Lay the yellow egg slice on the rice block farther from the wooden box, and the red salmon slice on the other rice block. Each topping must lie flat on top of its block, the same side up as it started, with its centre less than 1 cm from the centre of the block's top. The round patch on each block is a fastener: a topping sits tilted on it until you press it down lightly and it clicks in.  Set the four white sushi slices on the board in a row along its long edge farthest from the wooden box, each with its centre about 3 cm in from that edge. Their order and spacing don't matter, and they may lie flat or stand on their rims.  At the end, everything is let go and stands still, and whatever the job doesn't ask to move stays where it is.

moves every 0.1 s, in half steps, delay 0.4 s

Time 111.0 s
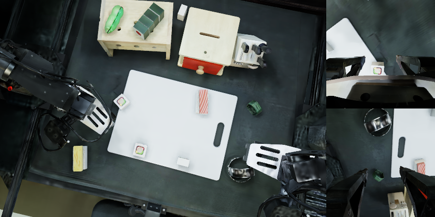C582 R560637242500600503403499524051 L459668270499600501570501429062

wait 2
L514502509
L530506518
L560512537
L583514548
L567528538
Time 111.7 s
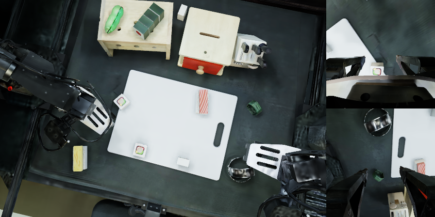C582 R560637242500600503403499524051 L459669270498600501570502428062

L541540522
L519538504
L510530500
L505522503
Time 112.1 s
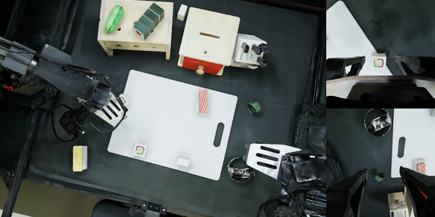C582 R560637242500600503403499524051 L467672276497600501569503428062

L501516504
L501508504
L501504504
L499502504
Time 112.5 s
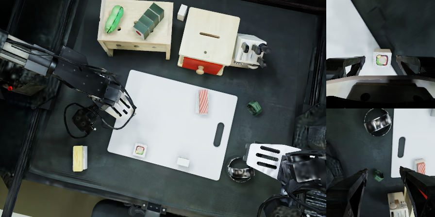C582 R560637242500600503403499524051 L471678277498600500570502428062

L499500504
L499500504
L501498504
L501498504
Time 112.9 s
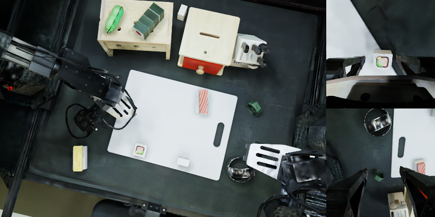C582 R560637242500600503403499524051 L471680277498600500570502428062

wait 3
L500498500500502500463
L500500500500502500463
L500500498500502500476
L500500500500500500490
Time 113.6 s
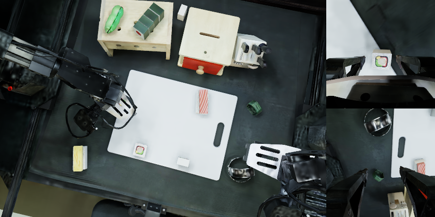C582 R560637242500600503403499524051 L471680278498600501570502429062

L500500500500500500490
L500500498500500500490
L500500500
hold
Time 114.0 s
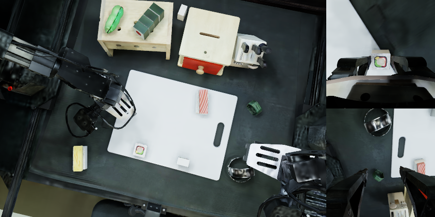C582 R560637242500600503403499524052 L471680278498600501569502428036

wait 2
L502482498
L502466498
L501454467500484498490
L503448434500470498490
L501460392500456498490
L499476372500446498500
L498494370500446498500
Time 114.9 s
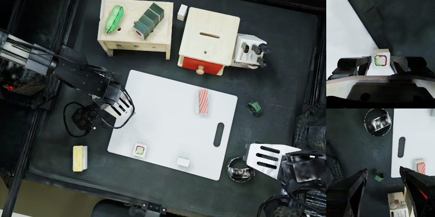C582 R560637242500600503403499524052 L470677278497600501571503430036

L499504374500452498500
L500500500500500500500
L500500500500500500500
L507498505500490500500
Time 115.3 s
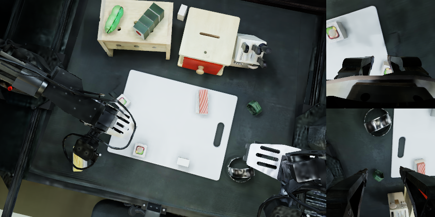C582 R560637242500600503403499524052 L470671261497600501589503454025

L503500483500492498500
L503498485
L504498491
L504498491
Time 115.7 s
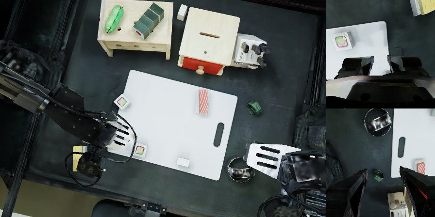C582 R560637242500600503403499524052 L469672256497600502593504464025

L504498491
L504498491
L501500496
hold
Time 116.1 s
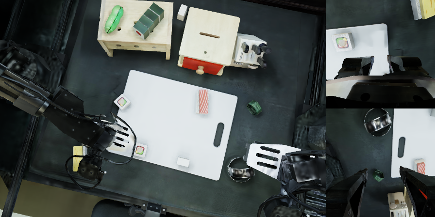C582 R560637242500600503403499524052 L469672255497600502594504465025

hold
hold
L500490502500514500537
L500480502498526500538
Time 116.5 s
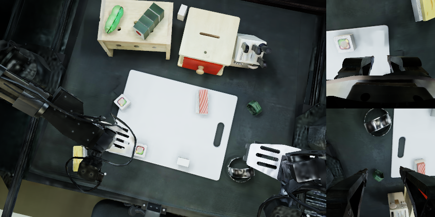C582 R560637242500600503403499524052 L469672254497600501594503465025

L499468506498548498524
L496462513498564498505
L493474518498552498500
L489490525498534498500
L490500520498516500500
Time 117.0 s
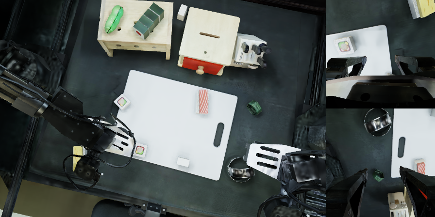C582 R560637242500600503403499524052 L469671254497600502589503455059

L493500514
L494500509
L496500509
L495502507
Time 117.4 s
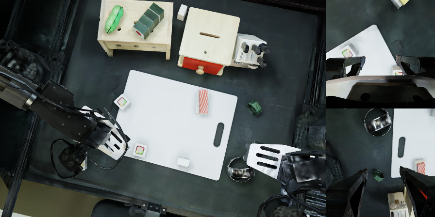C582 R560637242500600503403499524052 L468667255499600500572501430062

L496502509
L497500507
L499500504
hold
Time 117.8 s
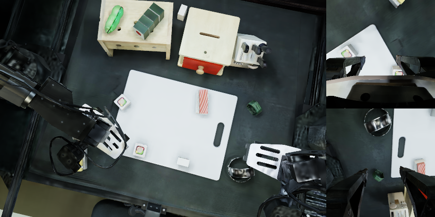C582 R560637242500600503403499524052 L468667255499600500570501429062

hold
hold
L501502516
L504506530
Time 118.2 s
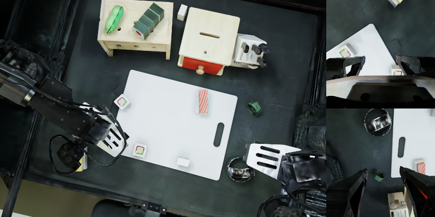C582 R560637242500600503403499524052 L468667256499600500571501429062

L514512569
L519516596502498500500
L520524600
L516530591
L508540551
L503548524
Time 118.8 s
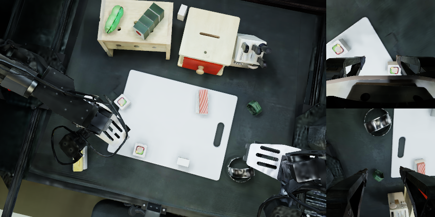C582 R560637242500600503403499524052 L469668264498600500570501428062

L499544504
L498536498
L498526498
L496522499
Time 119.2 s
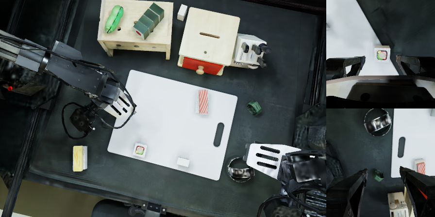C582 R560637242500600503403499524052 L472673277499600500572501430062

L498516498
L498510498
L496506499
L498506498
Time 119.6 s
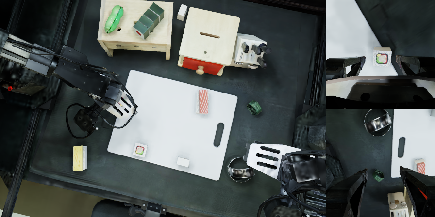C582 R560637242500600503403499524052 L472678277499600500572500430062

L498506498
L498506498
L498504498
hold
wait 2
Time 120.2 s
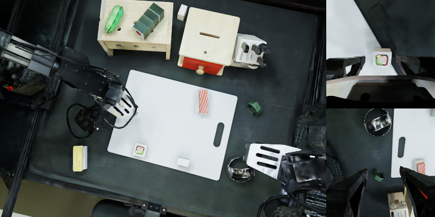C582 R560637242500600503403499524052 L472679278499600500571501430062

L500500498500500500460
L500500500500500500460
L500500500500500500473
L500500500500500500486
L500500500500500500487
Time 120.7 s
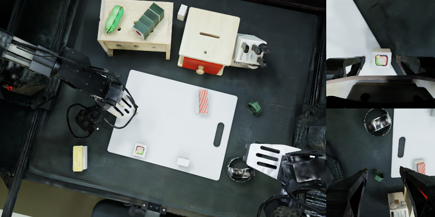C582 R560637242500600503403499524052 L472680278499600501571501430055

L500500500500500500487
hold
hold
hold
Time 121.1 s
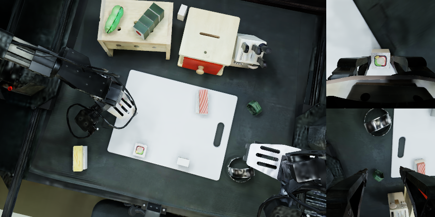C582 R560637242500600503403499524052 L472680277499600501571501430036

hold
L500484500
L500468498
L500450467500486500490
L503440436500472498490
L502452398499456496490
L499468376499446496490
L501488371499448496490
L500500378498452498490
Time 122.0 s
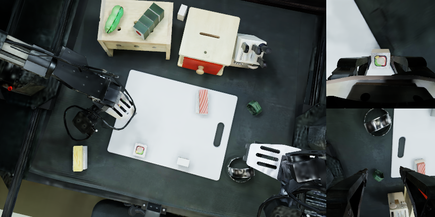C582 R560637242500600503403499524052 L471676275497600501575503434036

L502512408498466498490
L505520434497478496490
L509526464497488496490
L511524482497494496490
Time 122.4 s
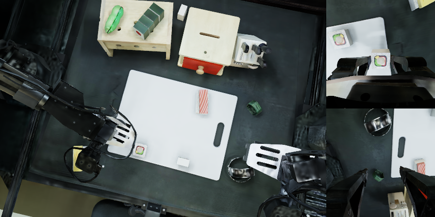C582 R560637242500600503403499524052 L469672255497600502592504462036

L513516491
L509510494
L507506496
L506506499
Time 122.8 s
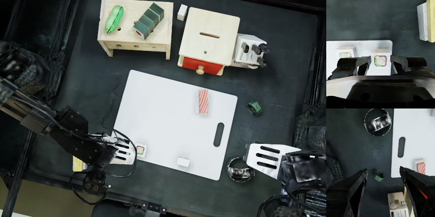C582 R560637242500600503403499524052 L468677246496600502596504474036

L504502499
L504500499
hold
hold
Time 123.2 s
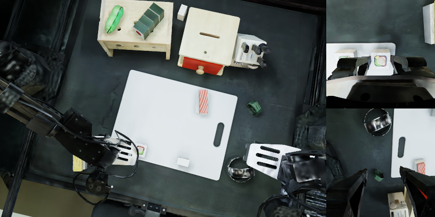C582 R560637242500600503403499524052 L469680245497600501597503474036

hold
hold
hold
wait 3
L500500500500500500517
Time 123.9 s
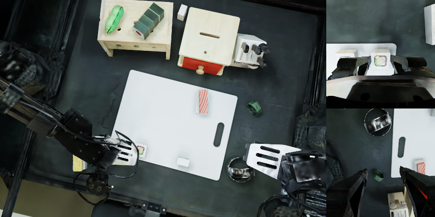C582 R560637242500600503403499524052 L469680244498600501597503475036

L500500500500500500517
L500498500500500500513
hold
hold
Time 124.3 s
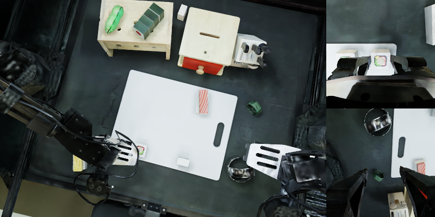C582 R560637242500600503403499524052 L469680244498600500597502475038

hold
hold
L500480500
L502462500
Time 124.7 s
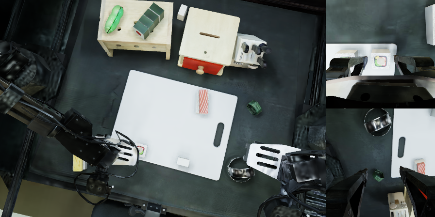C582 R560637242500600503403499524052 L469680244498600501597502475052

L504416499500492498500
L509378496497484496500
L513348504497464495500
L517336513497448496500
L529336541497430496500
L539344563497422496500
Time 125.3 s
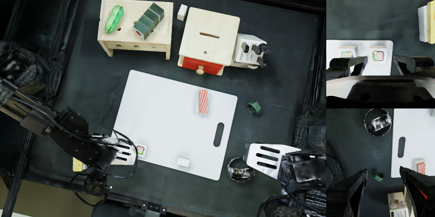C582 R560637242500600503403499524052 L469673246496600502597504478052

L552376598497412496500
L563404620497408496500
L571442637497400496500
L574466646499396494500
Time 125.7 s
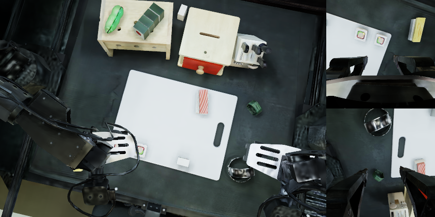C582 R560637242500600503403499524052 L471647250496600502599504512052

L573482648499394496500
L575490648500392498500
L575492650500392498500
L575494650500392498500
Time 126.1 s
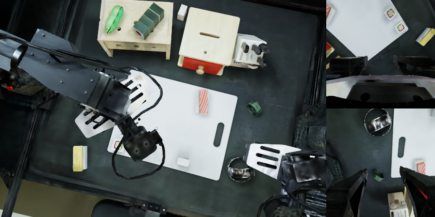C582 R560637242500600503403499524052 L480633271496600500576503565052

L575494650501392496500
L574494652501394496500
L574492652501398496500
L572490655502400498500
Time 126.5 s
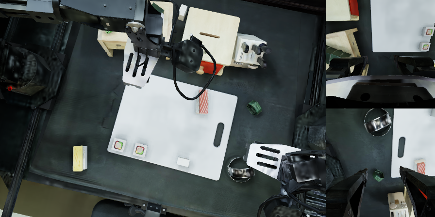C582 R560637242500600503403499524052 L492632297497600498517502598052

L571500649502408498500
L566508644501416496500
L559540631501424496500
L553568622501428496500
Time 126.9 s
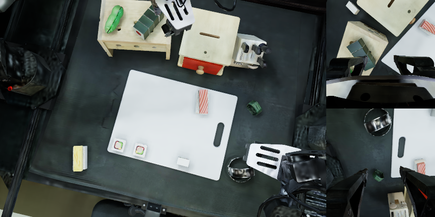C582 R560637242500600503403499524052 L504633322498600498453501588052

L538604586503440495500
L523626554503452495500
L500500500500500500500
L500500500500500500500
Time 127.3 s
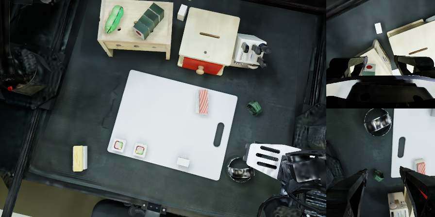C582 R560637242500600503403499524052 L515639345498600497415500552052

L489474508
L502488510503494495500
L500484510
L500482510
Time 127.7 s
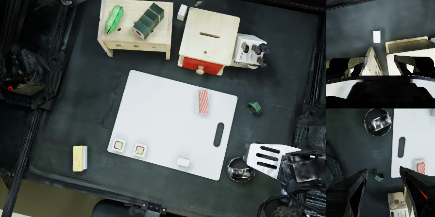C582 R560637242500600503403499524052 L518651347497600495408499540052

L500482510
L500484510
L502484508
L501484506
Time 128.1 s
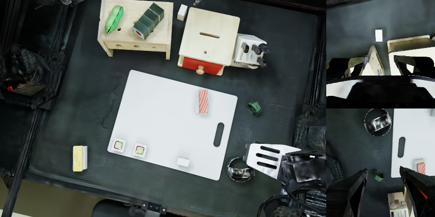C582 R560637242500600503403499524052 L518650347496600494408498539052

L501486506
L501486506
L501488506
L501490506
